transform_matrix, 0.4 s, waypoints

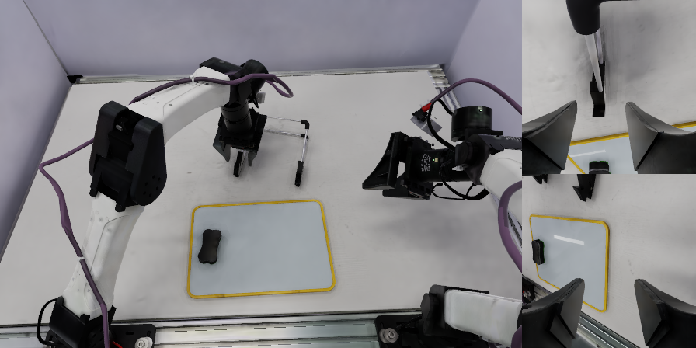R 254 -237 127, 47 54 -70, 6 -81 -59, 52. L 404 46 45, 18 -5 -98, -26 -97 0, 50. Camera -125 -4 719, 58 0 -82, -3 -100 -2
right matrix: 0.880 0.056 0.471 0.254 -0.237 -0.808 0.539 -0.237 0.411 -0.586 -0.698 0.127; gripper: 0.052
left matrix: 0.948 -0.260 0.185 0.404 -0.254 -0.966 -0.052 0.046 0.192 0.002 -0.981 0.045; gripper: 0.050

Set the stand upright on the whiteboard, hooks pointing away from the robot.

right matrix: 0.880 0.057 0.471 0.254 -0.236 -0.808 0.539 -0.237 0.412 -0.586 -0.698 0.127
left matrix: 0.954 -0.243 0.175 0.409 -0.240 -0.970 -0.039 0.047 0.179 -0.005 -0.984 0.024
